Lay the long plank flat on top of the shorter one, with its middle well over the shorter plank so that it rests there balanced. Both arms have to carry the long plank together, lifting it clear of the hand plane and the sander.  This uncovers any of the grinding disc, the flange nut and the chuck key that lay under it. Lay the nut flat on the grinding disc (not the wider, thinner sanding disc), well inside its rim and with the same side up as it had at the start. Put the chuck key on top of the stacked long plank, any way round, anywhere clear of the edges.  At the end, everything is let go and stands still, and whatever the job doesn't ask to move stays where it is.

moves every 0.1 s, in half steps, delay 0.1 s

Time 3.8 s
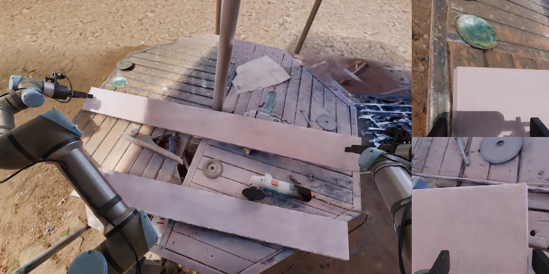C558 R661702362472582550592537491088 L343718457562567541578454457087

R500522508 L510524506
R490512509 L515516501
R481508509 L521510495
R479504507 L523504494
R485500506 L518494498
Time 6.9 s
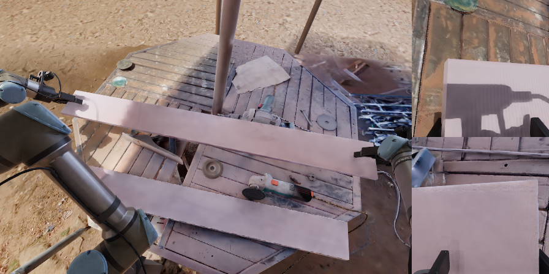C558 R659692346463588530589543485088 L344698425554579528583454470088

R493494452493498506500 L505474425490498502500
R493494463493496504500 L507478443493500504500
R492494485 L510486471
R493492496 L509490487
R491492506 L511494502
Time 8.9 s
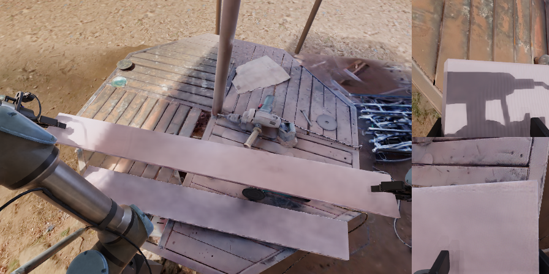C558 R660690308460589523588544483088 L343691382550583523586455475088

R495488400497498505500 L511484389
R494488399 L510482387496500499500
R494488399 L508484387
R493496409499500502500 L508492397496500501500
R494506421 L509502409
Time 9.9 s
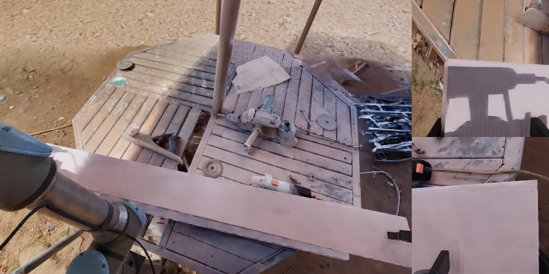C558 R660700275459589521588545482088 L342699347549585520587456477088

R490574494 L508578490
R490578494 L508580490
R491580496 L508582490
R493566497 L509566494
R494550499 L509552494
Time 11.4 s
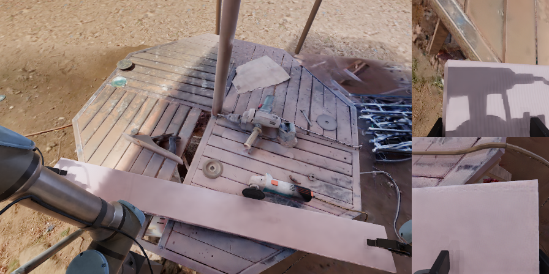C558 R660722273459589521588545482088 L342721345549585520587456477087

L500492500
L500494500
R502502501 L499502502
R502504501 L499502502
R502504500 L499504502
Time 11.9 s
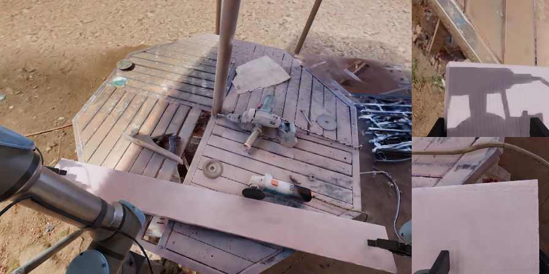C558 R660722273459589521588545482088 L342721345549585520587456477087

hold
hold
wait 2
R502500500 L498502500
R504502499 L496502501
R506502499 L494502501
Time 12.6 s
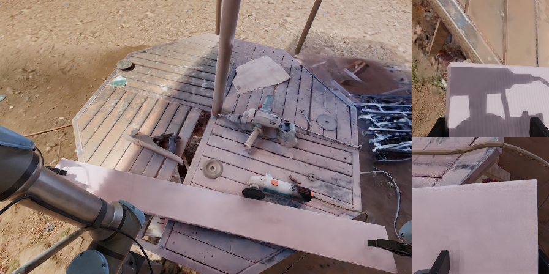C558 R660722273459589521588545482088 L342721345549585520587456477087

R508502500 L492502502
R516500498 L484500502
R521500495 L478500503
R519490495 L480492503
R514482497 L488484501
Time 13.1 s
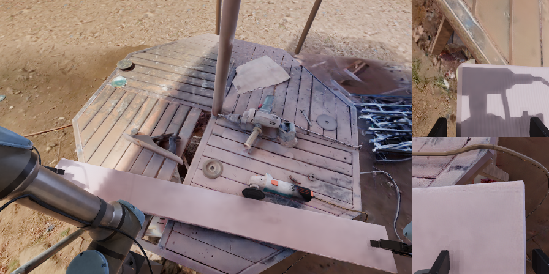C558 R664722272459589521588545482088 L338721346549585520587456477087

R506446499 L496450499
R504416499 L496418499
R486412528499500494500 L498410499
R472434554496500491500 L498426499
R445472597492498483490 L500460498
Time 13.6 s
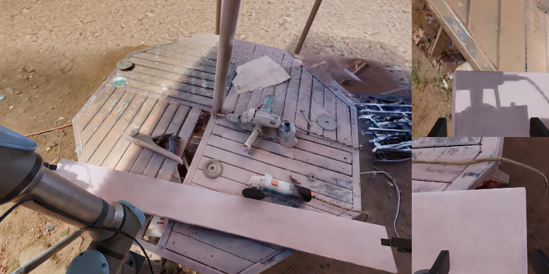C558 R662708276461590520589543482088 L338707346549585520586455477087

R434496619489498480490 L498482500
R424512637488498476484
R426512637488498476493
R425510635490498476487
R423512635488498476492
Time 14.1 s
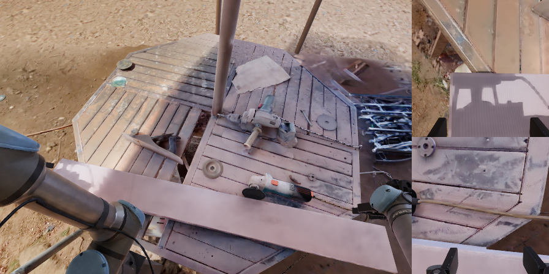C558 R647709304477597511595525480072 L337705346549585520587455477087

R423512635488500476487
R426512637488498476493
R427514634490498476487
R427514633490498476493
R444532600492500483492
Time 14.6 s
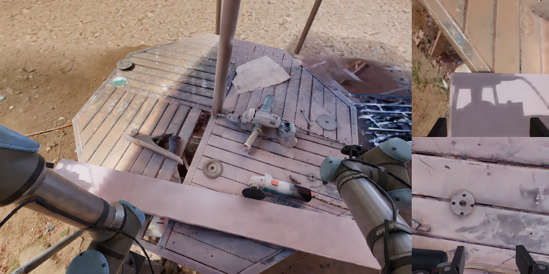C558 R630712334495600503598505480052 L337705346549585520587455477087

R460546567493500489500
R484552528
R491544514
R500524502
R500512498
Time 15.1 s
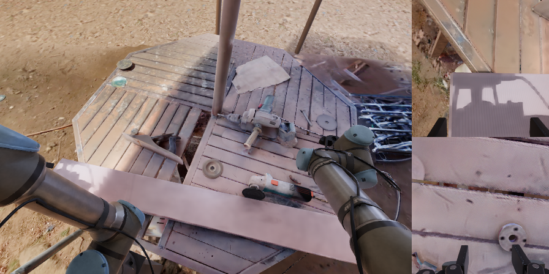C558 R625722343500600500598500480050 L337705346549585520587456477087

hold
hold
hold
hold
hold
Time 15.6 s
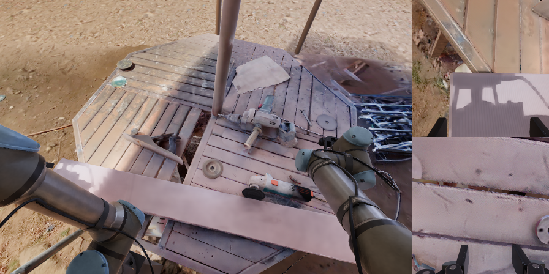C558 R625722343500600500598500480050 L337705346549585520587456477087

R519492502
R540484503
R594482506
R631488506
R606506504
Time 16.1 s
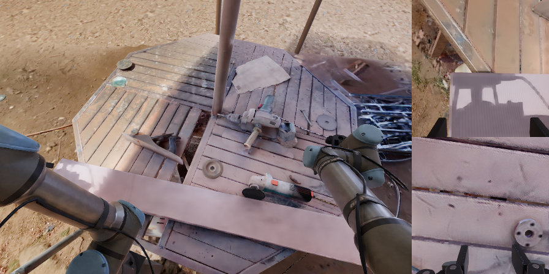C558 R639719344500600500598500480050 L337705346549585520587456477087

R551520500
R506520499
R504510499
hold
hold
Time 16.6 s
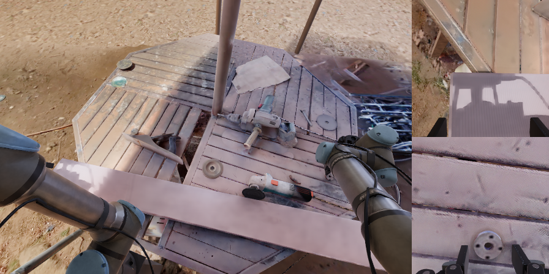C558 R645721344500600500598500480050 L337705346549585520587456477087

R500516500
R500528500
R498534500
R498526499
R498518500
R500514500
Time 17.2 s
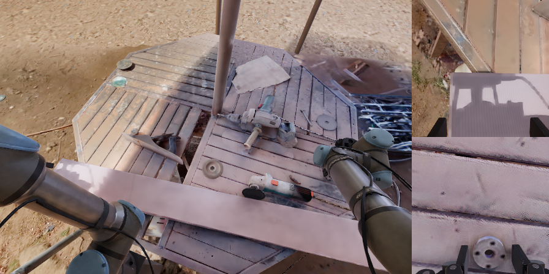C558 R645727344500600500598500480050 L337705346549585520587456477087

R500506500500500500460
R500500500500500500460
R498498500500500500460
R498498500500500500464
R499498502500500500464
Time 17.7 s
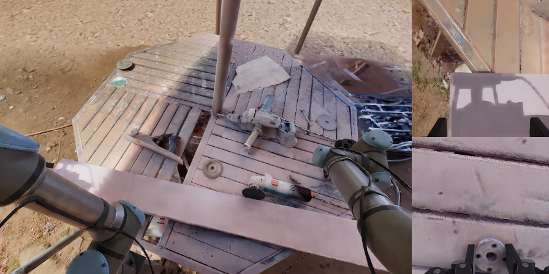C558 R645727344500600500598500480036 L337705346549585520587456477087

R499498502500500500464
R499482502
R498466500
R484434502
R470416503
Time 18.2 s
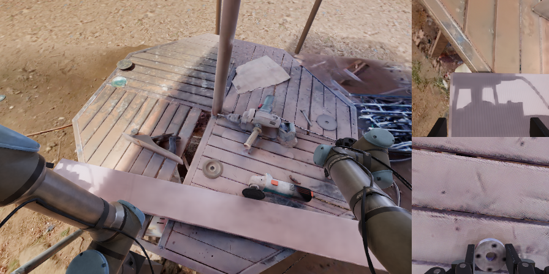C558 R645723343500600499598500480036 L337705346549585520587456477087

R426406507
R396410510
R365428512
R361446511
R350472511
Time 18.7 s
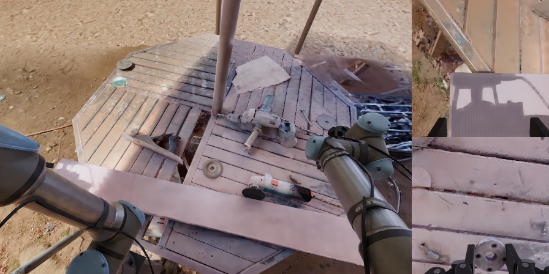C558 R622705345500600500598500480036 L337705346549585520587456477087

R347484512
R345494512
R345496512
R343498513
R343498513
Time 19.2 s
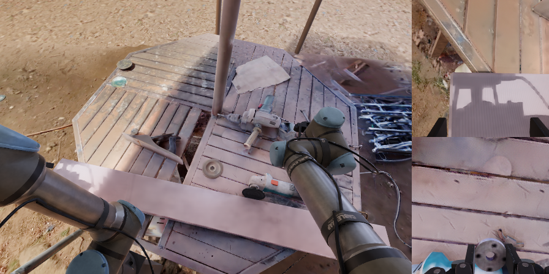C558 R584703348500600499598500480036 L337705346549585520587456477087

R343498513
R343498513
R343498513
R343498513
R345502512
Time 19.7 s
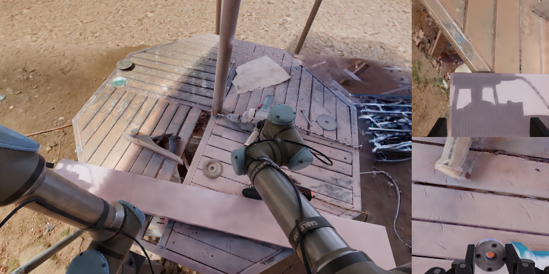C558 R548703351500600500598500480036 L337705346549585520587456477087

R342506511
R345516512
R346524510
R375538509
R399546508
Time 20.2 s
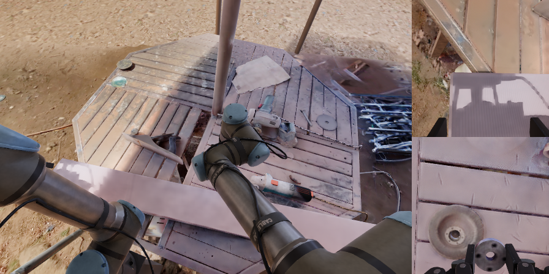C558 R518707353500600500598500480036 L337705346549585520587456477087

R446560505
R470566503
R494558501
R498546500
R500524500
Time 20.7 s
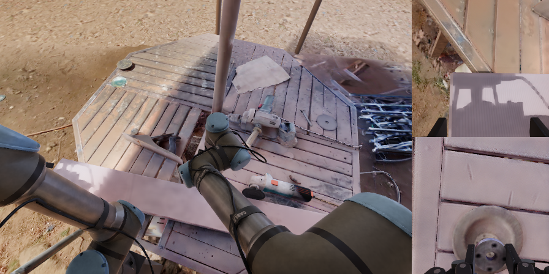C558 R511719354500600500598500480036 L337705346549585520587456477087

R500512500
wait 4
R500510500
R500520498
R500522498
R500518498
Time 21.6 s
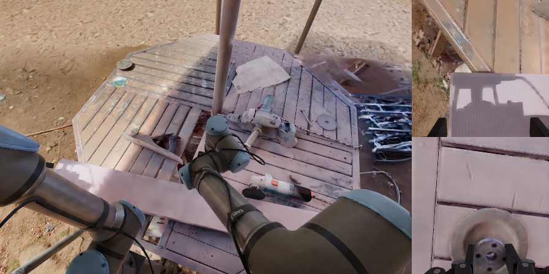C558 R511723354500600500598500480036 L337705346549585520587456477087

R500510500
R500506498
R500500498500500500516
R500500498500500500516
R500498500500500500516
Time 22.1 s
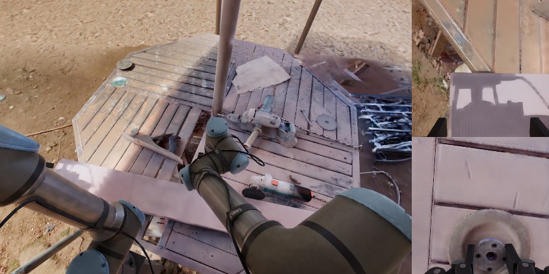C558 R511724354500600500598500480039 L337705346549585520587456477087

R500496500500500500513
R500480500
R500462500
R516430498498494500500
R532412496494486499500
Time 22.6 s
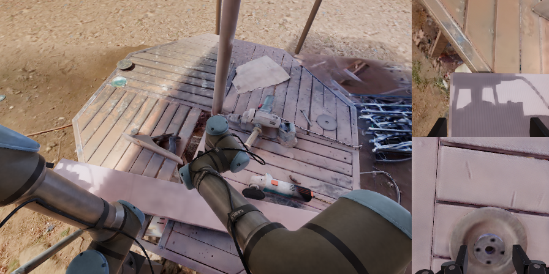C558 R511719354500600499598500481052 L337705346549585520587456477087

R579410494485472499500
R611420492480460501500
R646450490475454500500
R651468489475454500500
R658490489475454500500
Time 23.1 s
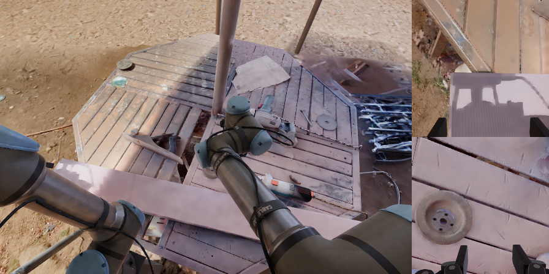C558 R536704352503599484600498510052 L337705346549585520587456477087

R660498489475454500500
R662502488475454500500
R661500486475454500500
R661502486475456500500
R660506489475456500500
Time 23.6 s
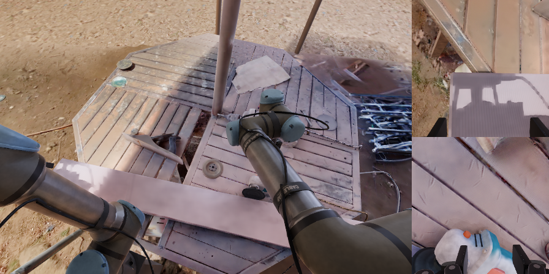C558 R571703349512594468590504544052 L337705346549585520587456477087

R651526487479466499478
R638542486485472499478
R595562477492486500478
R561572473496492501494
R527566473
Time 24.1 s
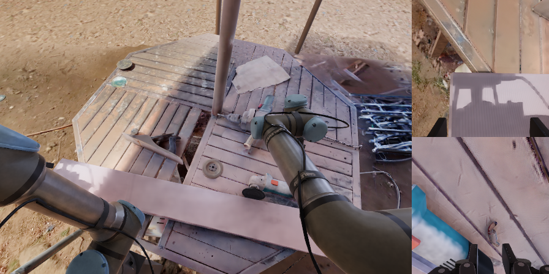C558 R598713345518590461580509560030 L337705346549585520587456477087

R517552477
R507526488
R504512493
hold
hold
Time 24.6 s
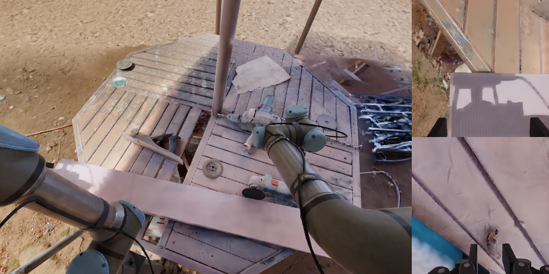C558 R600720342518590461580510560030 L337705346549585520587456477087

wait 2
R507510496
R513520493
R514528489
R512528489
R508522490
R506518492
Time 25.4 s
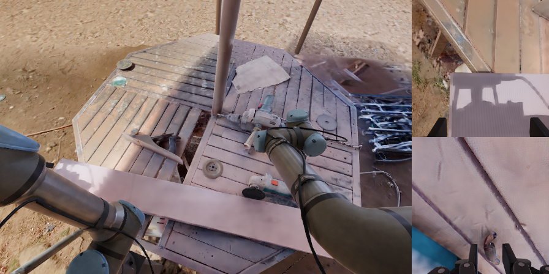C558 R602725340518590461580509560030 L337705346549585520587456477087

R503514495
R503512497
R501506498500502498470
R501500498500502498470
R500500498500502500470
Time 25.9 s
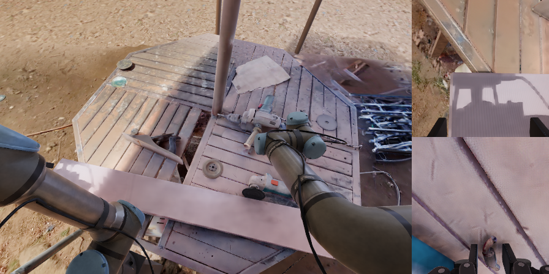C558 R603726340519590461580509559015 L337705346549585520587456477087

R500500498500500500485
R500500500500500500485
R500500500500500500485
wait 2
R496484507
R493470512
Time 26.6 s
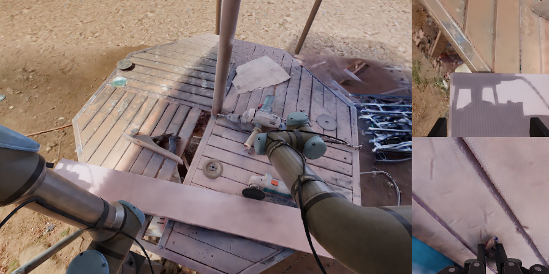C558 R602725340518590461580509559015 L337705346549585520587456477087

R487436515
R484412512
R481382488
R479372464
R470392427
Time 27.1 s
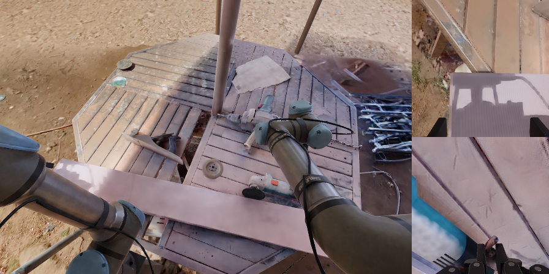C558 R599704337518590461580509559015 L337705346549585520587456477087

R464422408
R453462380
R448478368
R444500359
R446506361
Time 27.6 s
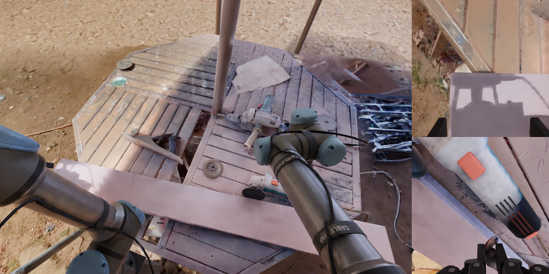C558 R589697313518590461580509559015 L337705346549585520587456477087

R460532384
R472552408
R492566442
R502564458
R509550477
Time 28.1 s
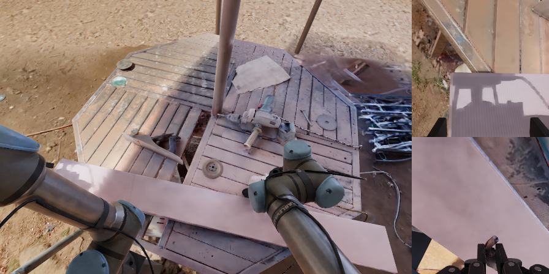C558 R584707293518590461580509559015 L337705346549585520587456477087

R508540484
R506524490
R506518490
R504510493
R503508495
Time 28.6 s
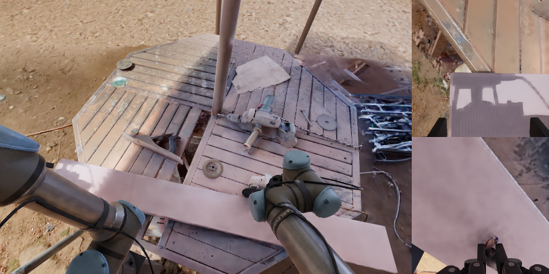C558 R585714290518590461580509559015 L337705346549585520587456477087

R502504500
hold
R502500500500500500514
R502500500500500500514
R500498500500500500514
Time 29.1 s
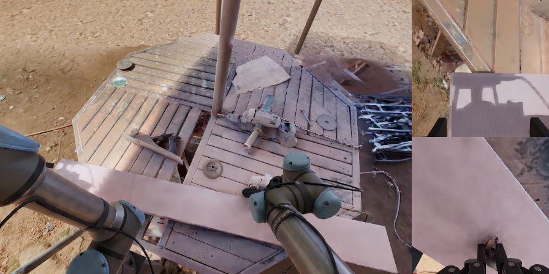C558 R586714290518590461580509559021 L337705346549585520587456477087

R500498500500500500508
R494476510
R491454521
R483414539
R476394547
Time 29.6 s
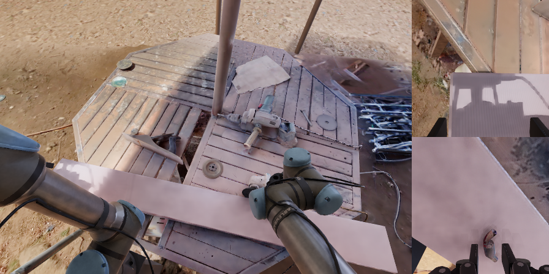C558 R584707293518590461580509559029 L337705346549585520587456477087

R482420535
R491466514
hold
hold
hold
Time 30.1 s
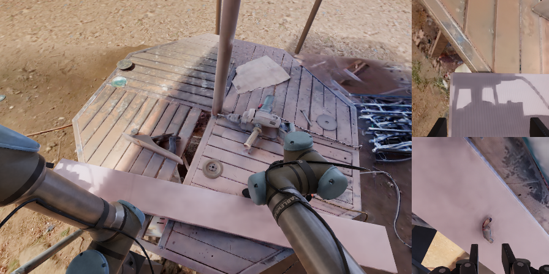C558 R582697297518590461580509559029 L337705346549585520587456477087

hold
hold
hold
hold
hold
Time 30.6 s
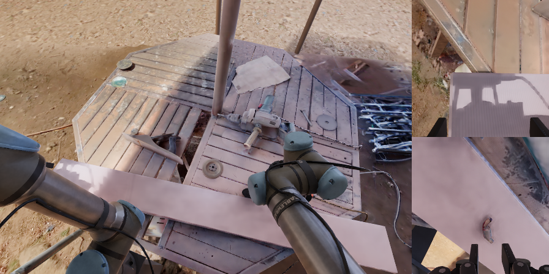C558 R582697297518590461580509559029 L337705346549585520587456477087

hold
hold
hold
hold
hold
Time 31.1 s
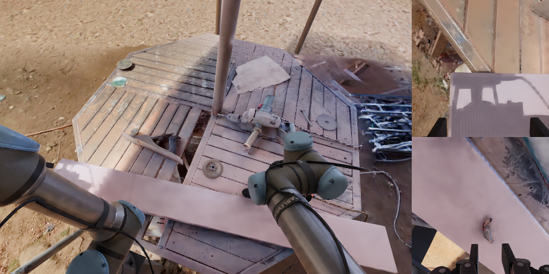C558 R582697297518590461580509559029 L337705346549585520587456477087

done
